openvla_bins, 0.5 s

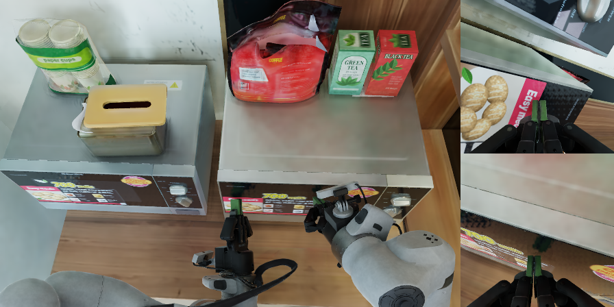R 210 116 938, -19 -35 92, 95 -30 8, 0. L 15 127 988, -4 -99 14, -47 -11 -88, 0. Camera 1122, -6 -48 -88

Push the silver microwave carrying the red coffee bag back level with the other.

115 125 133 126 125 127 1 126 126 127 129 130 131 1
